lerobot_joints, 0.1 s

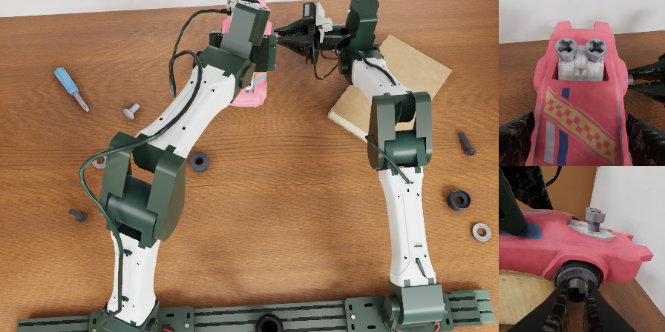R joints 2 166 129 30 -81 -14, 599 -58 102, 11 99 -2, 98 -11 15, 18. L joints -27 127 104 -24 -14 -14, 547 20 146, 71 -9 -70, -12 -99 0, 84. Camera 16 28 886, 33 -1 -94, -5 -100 -1
{"right_j1.pos": 1.8, "right_j2.pos": 165.6, "right_j3.pos": 128.5, "right_j4.pos": 30.0, "right_j5.pos": -81.4, "right_j6.pos": -14.4, "right_grip.pos": 20, "left_j1.pos": -26.6, "left_j2.pos": 126.7, "left_j3.pos": 104.1, "left_j4.pos": -23.9, "left_j5.pos": -13.7, "left_j6.pos": -13.6, "left_grip.pos": 90}

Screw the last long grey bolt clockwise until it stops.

{"right_j1.pos": 1.8, "right_j2.pos": 165.8, "right_j3.pos": 129.9, "right_j4.pos": 25.4, "right_j5.pos": -81.8, "right_j6.pos": 22.7, "right_grip.pos": 16, "left_j1.pos": -26.5, "left_j2.pos": 127.3, "left_j3.pos": 104.1, "left_j4.pos": -24.0, "left_j5.pos": -13.0, "left_j6.pos": -13.2, "left_grip.pos": 79}
